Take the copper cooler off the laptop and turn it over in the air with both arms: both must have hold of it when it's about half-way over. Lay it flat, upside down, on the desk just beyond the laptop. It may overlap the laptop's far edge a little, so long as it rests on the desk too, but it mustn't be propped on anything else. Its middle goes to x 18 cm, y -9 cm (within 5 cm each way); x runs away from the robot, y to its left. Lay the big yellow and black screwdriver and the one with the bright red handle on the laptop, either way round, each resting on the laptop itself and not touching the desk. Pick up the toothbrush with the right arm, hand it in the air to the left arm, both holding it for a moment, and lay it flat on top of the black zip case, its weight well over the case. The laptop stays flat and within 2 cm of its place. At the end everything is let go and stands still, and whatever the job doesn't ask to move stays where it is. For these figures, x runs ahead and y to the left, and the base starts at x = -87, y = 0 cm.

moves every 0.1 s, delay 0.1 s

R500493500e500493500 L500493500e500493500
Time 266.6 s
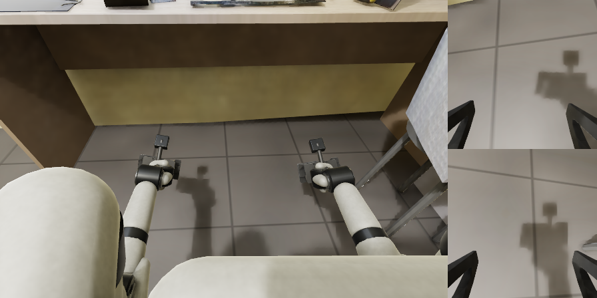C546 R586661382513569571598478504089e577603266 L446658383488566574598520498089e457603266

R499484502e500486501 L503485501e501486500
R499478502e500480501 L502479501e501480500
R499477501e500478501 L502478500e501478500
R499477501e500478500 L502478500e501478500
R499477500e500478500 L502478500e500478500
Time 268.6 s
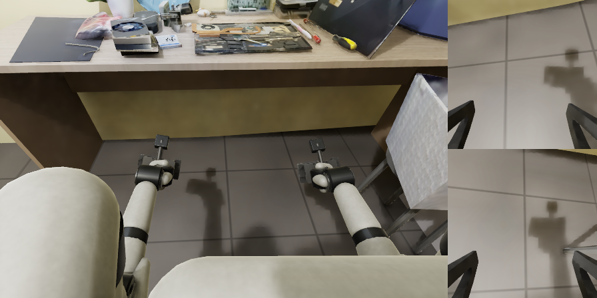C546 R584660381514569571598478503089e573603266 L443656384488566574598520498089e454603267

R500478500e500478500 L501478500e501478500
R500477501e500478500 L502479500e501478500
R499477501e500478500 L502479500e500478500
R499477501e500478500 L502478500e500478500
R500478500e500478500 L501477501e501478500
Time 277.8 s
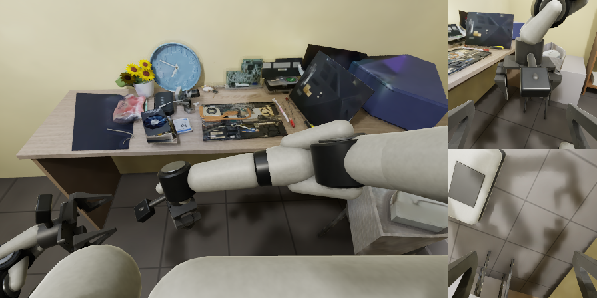C546 R471643333501600501454499589089e544557309 L435616320592500539539500408089e430587225

R499478498e500478498 L500477501e502476502
R499478499e500478499 L500476501e501476502
R500479499e500479499 L500479501e502477503
R500478498e500478498 L500478501e502476503
R500477499e500478499 L500476501e502476502
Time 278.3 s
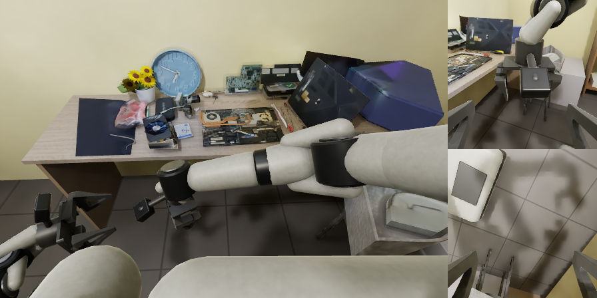C546 R467644329501600501455500589089e540558306 L431616318592500539539500408089e425588222

R500483499e500483498 L500483501e502481503
R500490498e500489498 L500489501e503486504
R499496498e500496498 L500495501e503492504
R500498498e500498498 L500495502e502495503
R498498498e500498500 L500496501e500499501
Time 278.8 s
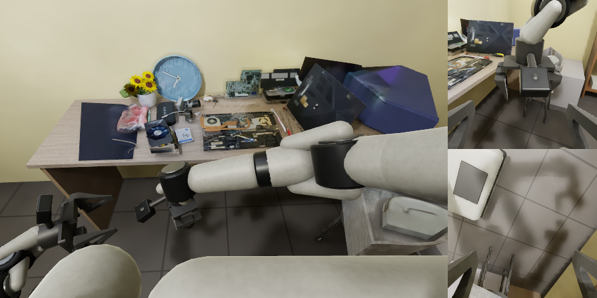C545 R473646329501600501454499589089e546559306 L437618317592500540540500408089e432589222

R499499498e500500500 L499498501e500500501
R499499499
R499499499
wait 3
B505501498
B510502495
B515502494
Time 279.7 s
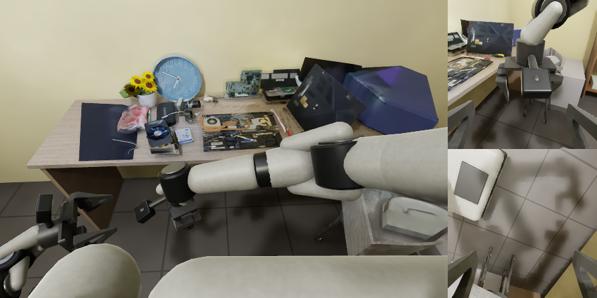C545 R473646329501600501454500589089e547560307 L437618318592500540540500408089e432589224

B518503493
B519503493
B519503494
B519503494
B519504494
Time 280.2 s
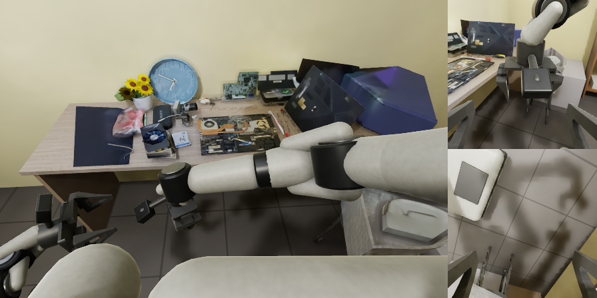C545 R473648328501600501455500589089e546561305 L437619317592500540540500408089e432591222

B519504493
B519504493
B519503493
B519503493
B519503493
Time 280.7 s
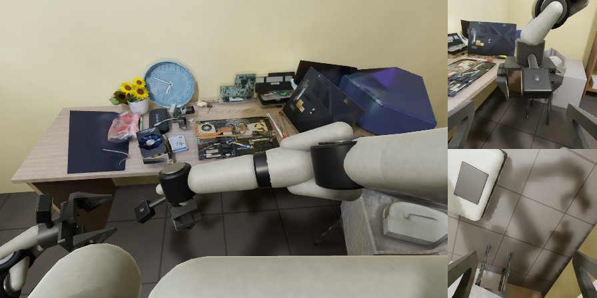C545 R470646329501600501455500589089e544560305 L434618318592500539539500408089e429589223

B519504494
B519504494
B519504493
B519503493
B518503493
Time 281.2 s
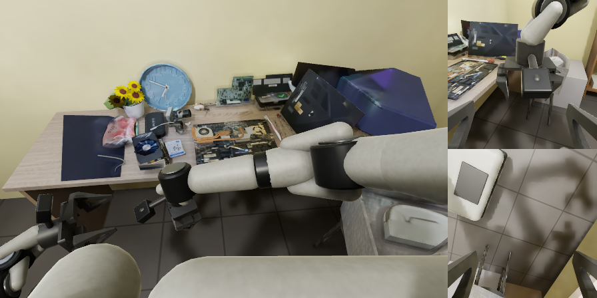C546 R469650324501600501455500589089e542563301 L433622313592500540540500408089e428593218

B518503493
B518504494
B519504494
B519504494
B519504494
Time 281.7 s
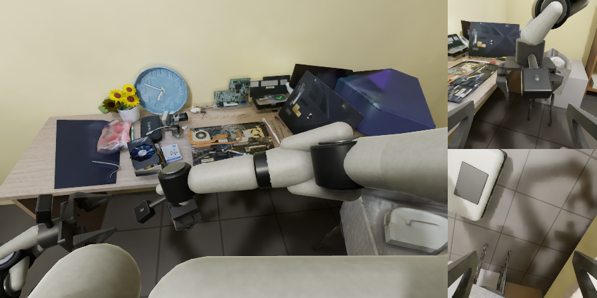C546 R473648329501600501456500590089e546561304 L437619318592500538538500408089e431591223

B519503493
B519503493
B519503493
B519503493
B519504494
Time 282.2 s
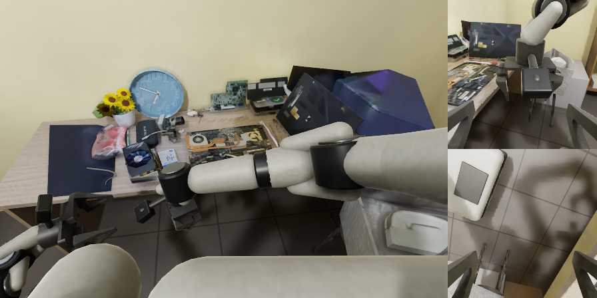C546 R471649329501600501455500590089e545563305 L435621318592500539539500408089e430592223

B519504494
B519504493
B519504493
B519503493
B519503493
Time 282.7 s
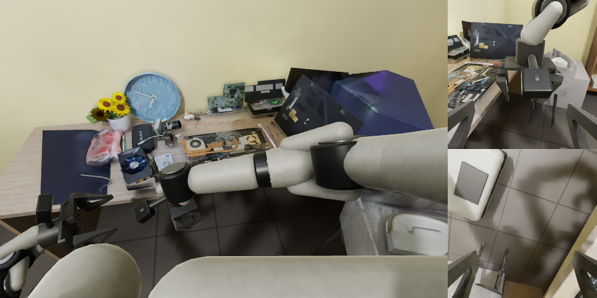C546 R471649329501600501454500589089e545562306 L436621317591500541541500409089e432592222

B519503494
B519503494
B518504493
B518504493
B518504493
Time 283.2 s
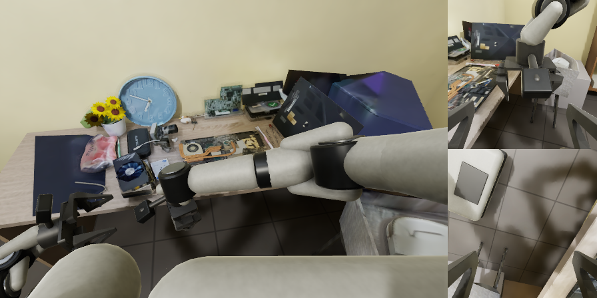C545 R472649329501600501455500589089e545562305 L436621317592500539539500408089e431592223

B519504494
B519503494
B519503493
B519503493
B519503493
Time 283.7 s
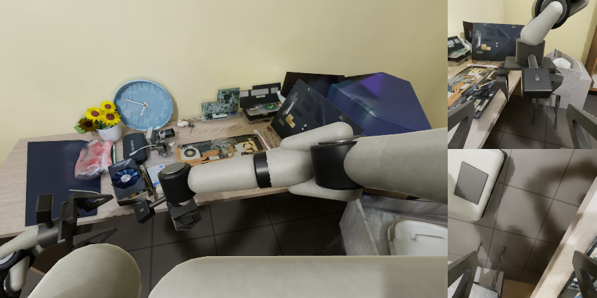C546 R467647330501600501454500589089e541560306 L431618318592500540540500408089e427590223

B519503493
B519503494
B519503494
B519503493
B519503493
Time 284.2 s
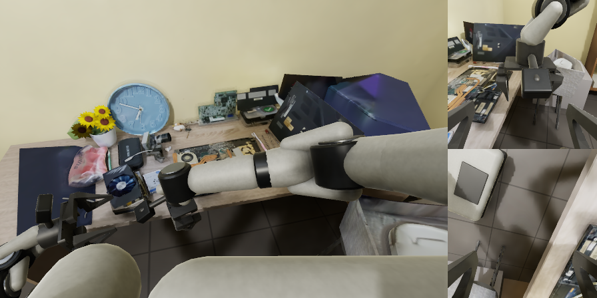C545 R468652330501600501454500589089e542566307 L432624319592500540540500408089e427595224

B519503493
B519503493
B519503494
B519503494
B519503494
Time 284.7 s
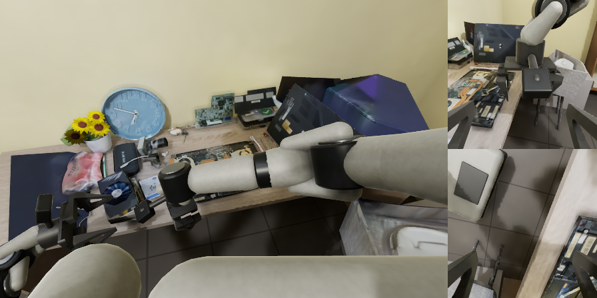C546 R472652327501600501454500589089e546566304 L437624315591500541541500409089e433595220

B519503493
B519503493
B519502493
B519502493
B519502494
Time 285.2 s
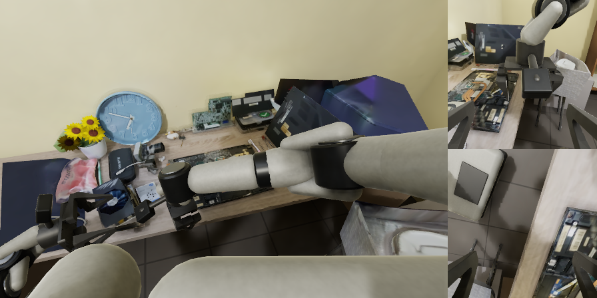C546 R469645328501600501454500589089e542558305 L433617316592500540540500408089e428588221

B519502494
B519502493
B519502493
B519502493
B519502493
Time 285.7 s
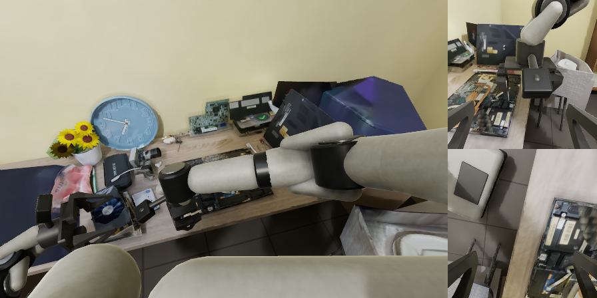C545 R473644334501600501453500588089e547558311 L437616322591500541541500409089e434587227

B519502494
B519502494
B519502493
B519502493
B519502493
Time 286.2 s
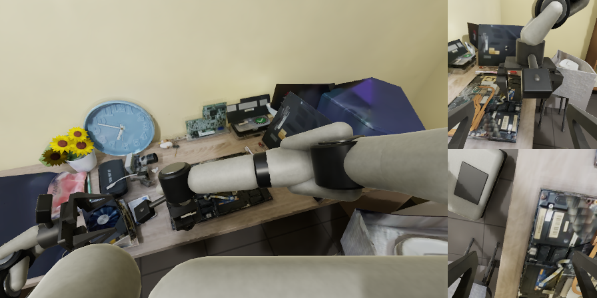C546 R470648329501600501454500589089e543561306 L434619318592500540540500408089e429591223

B519502494
B519502494
B519502493
B519502493
B519502493
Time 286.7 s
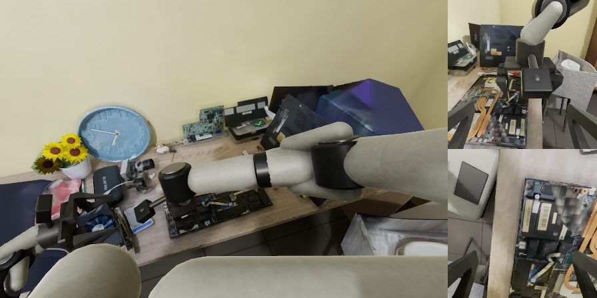C545 R473646331501600501455500589089e546559307 L437618319592500540540500408089e432589224

B519502493
B519502494
B519502494
B519502493
B519501493
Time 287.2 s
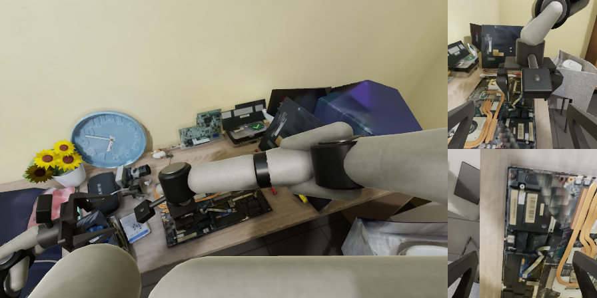C546 R473650329501600501453500588089e547564307 L437622317591500542542500409089e434594222

B519501493
B519502493
B519502494
B519502494
B519502494
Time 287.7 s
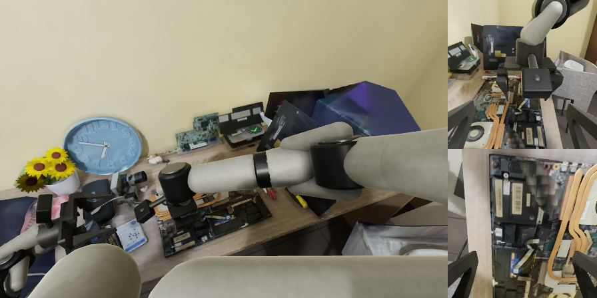C546 R471648328501600501455500589089e545562304 L435620316592500540540500408089e431591221

B519502493
B519502493
B519502493
B519502493
B519502494
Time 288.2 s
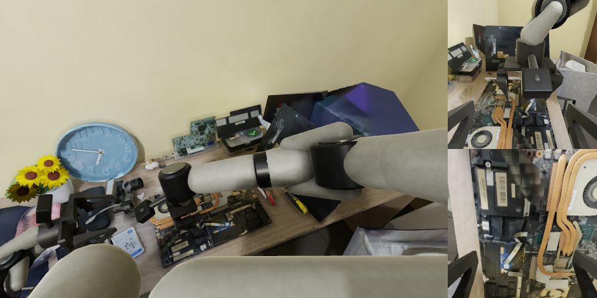C546 R471647329501600501454500589089e545560305 L436619317592500540540500408089e431590222

B519502494
B520502493
B520502493
B520502493
B519502493
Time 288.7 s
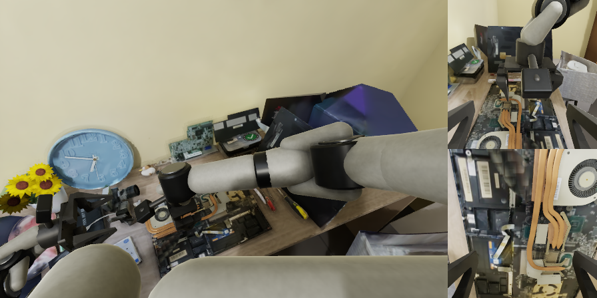C546 R472649329501600501456500590089e546562305 L436620318592500539539500408089e430592223

B519502494
B519502494
B519502493
B514501495
B509501497
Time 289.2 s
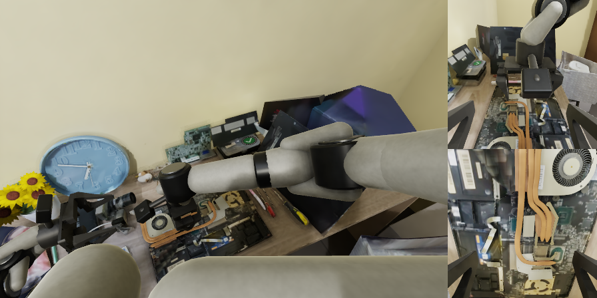C547 R472650326501600501455500589089e545564302 L436622315592500540540500408089e431593219

hold
hold
hold
hold
R499506501
R499512503
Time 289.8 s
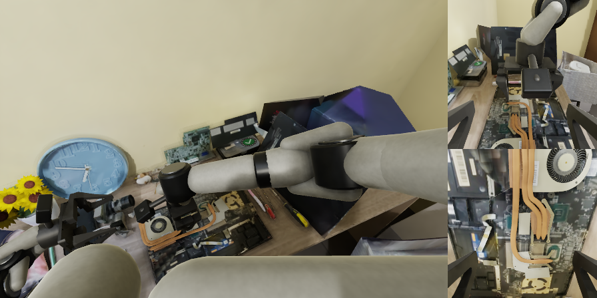C545 R473652326501600500455500589089e546566302 L437623314592500540540500408089e432595219

R497525506
R494533508500501501500
R494532505
R494526502
R494515500
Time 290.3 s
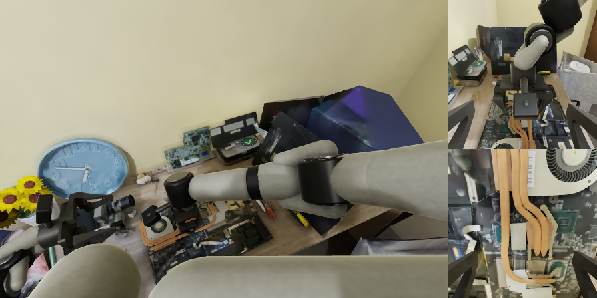C545 R473667329501600499456501590089e542572299 L437623314592500540540500408089e432595219

R495509500
R496503501
R497500501
R497498501
R497498501
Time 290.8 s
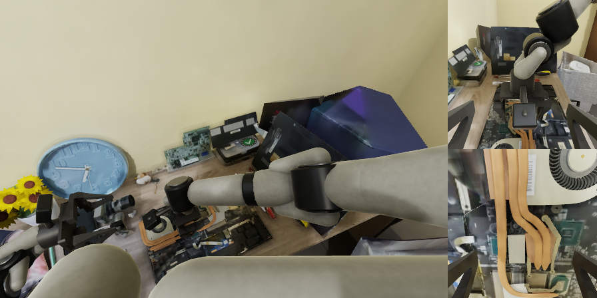C545 R473669329501600499456501590089e540574297 L437623314592500540540500408089e432595219

R497498501
R497498501
R497499501
R499499500
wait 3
R501503501
R501506501
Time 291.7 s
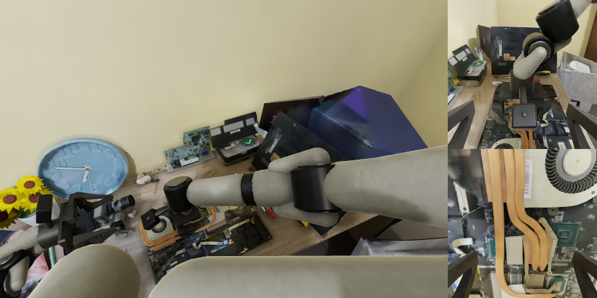C545 R472669329500600500456500590089e539574297 L437623314592500540540500408089e432595219

R501508501
R499508500
R497507500
R498508499
R498507499
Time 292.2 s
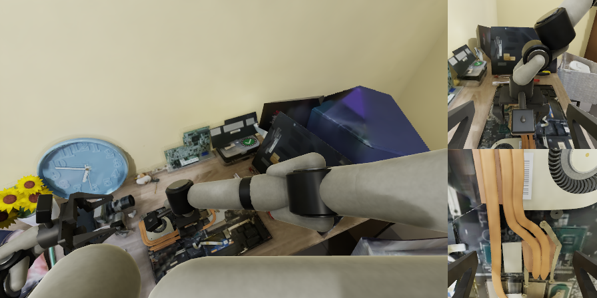C545 R472674329501600500456500590089e537575296 L437623314592500540540500408089e432595219

R499506499
R498503499500500500460
R498500500500500500460
R498499500500500500460
R499499500500500500460
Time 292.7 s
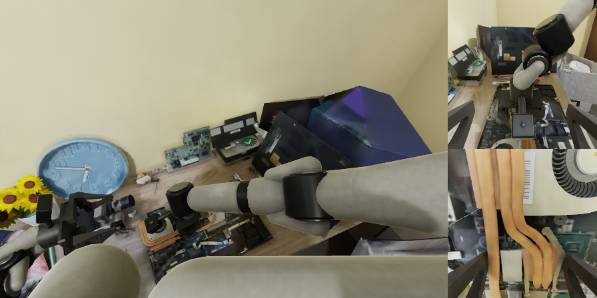C545 R472676329501600500456500590068e536576295 L437623314592500540540500408089e432595219

R499499500500500500460
R499499500500500500460
hold
hold
hold
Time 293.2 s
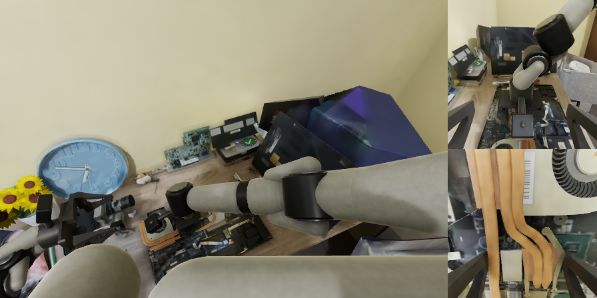C545 R472676329501600500456500590068e537575295 L437623314592500540540500408089e432595219

hold
R500492500
R500485499
R501473500
R505467502500501500490 Le490490500
R507468503497501505490 Le488488500
R510472504495501509490
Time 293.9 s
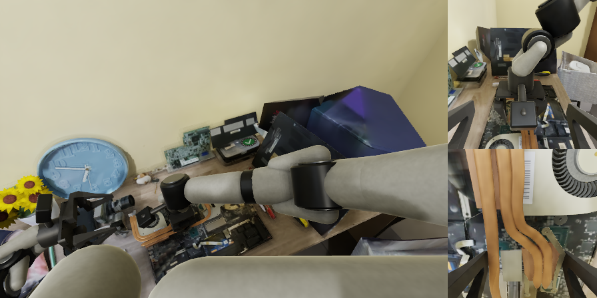C545 R469663328495600499455499589068e544572298 L437623314592500539539501408089e431593219

R513472506491502515490
R511470505489502521490
R511469507489502524490 Le491491501
R512470505488502524490 Le490489501
R511471503488502524490
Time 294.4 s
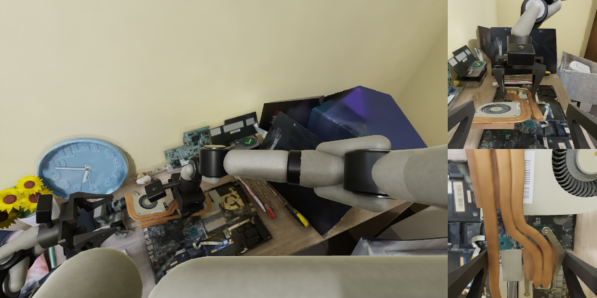C545 R471646331459590482457498590068e564572300 L437623314592500539539500408089e429592219

R508473500487502525490 L500498501
R507477499486502525490 L503499502
R507479499486501525490 L505499503
R505482498487501525490 L518502509e494494504
R505484499486501525490 L529503516500501500500e493495507
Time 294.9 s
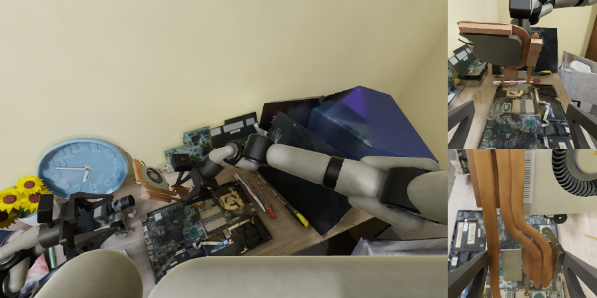C545 R472633333425558468459497591068e577579294 L439624316591500541541500409089e428591220

R505486499486501525490 L539503519499503501500
R505486499487501525490 L539501523
R503486498488501522490 L540500524
R500484499489501521490 L539501522500502501500
R497484499492500518490 L531500519
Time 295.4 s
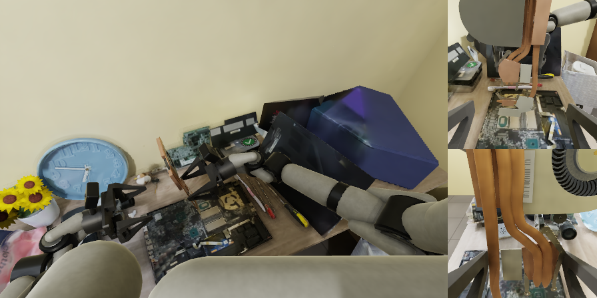C545 R475627333409518462462501592068e577589287 L458628325592502538538498408089e427591225

R497485500494500515490 L525498517
R498489500496500509490 L516498512500500500500
R499491501497500506490 L512498507
R500493500498500504490 L505498504
R500493501499500503490 L503497501
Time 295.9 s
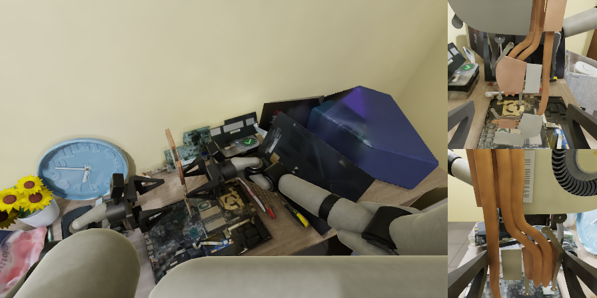C545 R475624333408503462462501592068e573593285 L466629330592503538538498408089e427593229

R500495500 L501497500
R500495501 L501497500
R500495501 L501498500
R499496501 L501498500
R500497500
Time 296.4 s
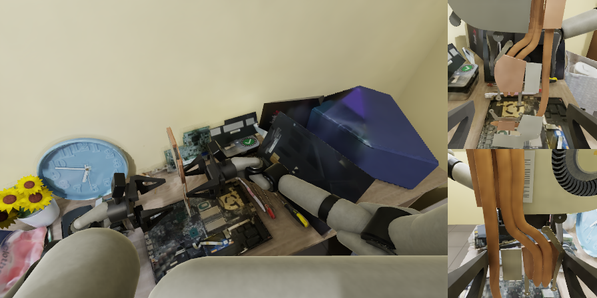C545 R475624333408501462462501592068e573593285 L466628330592502538538498408089e427593229

R500498500
hold
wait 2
L506500502
L512500504
L518501505499500500500
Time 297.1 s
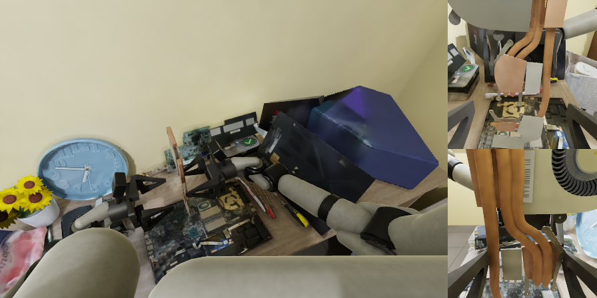C545 R474623333408501461462501592068e573593285 L468629330593503538538498407089e427593229

L519501507
L516501506
L513500505
L510499506
L511499505
